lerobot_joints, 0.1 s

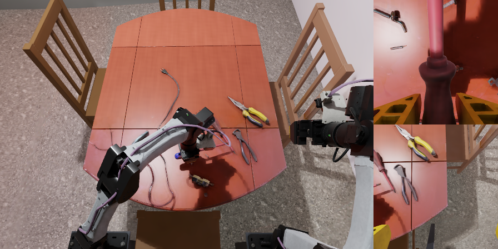R joints -13 76 99 -82 -6 -12, 279 -358 313, 52 -2 -86, 1 -100 2, 94. L joints -45 132 115 -74 0 28, 313 -2 58, -1 2 -100, -96 -29 0, 32. Camera -8 -20 876, 48 3 -88, 1 -100 -3
{"right_j1.pos": -13.0, "right_j2.pos": 76.4, "right_j3.pos": 98.6, "right_j4.pos": -81.5, "right_j5.pos": -5.6, "right_j6.pos": -12.2, "right_grip.pos": 100, "left_j1.pos": -45.2, "left_j2.pos": 131.7, "left_j3.pos": 114.8, "left_j4.pos": -74.2, "left_j5.pos": -0.2, "left_j6.pos": 28.4, "left_grip.pos": 34}

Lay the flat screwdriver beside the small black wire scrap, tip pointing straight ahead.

{"right_j1.pos": -13.0, "right_j2.pos": 76.4, "right_j3.pos": 98.6, "right_j4.pos": -81.5, "right_j5.pos": -5.6, "right_j6.pos": -12.2, "right_grip.pos": 100, "left_j1.pos": -44.2, "left_j2.pos": 132.7, "left_j3.pos": 116.4, "left_j4.pos": -74.8, "left_j5.pos": 0.1, "left_j6.pos": 12.9, "left_grip.pos": 27}
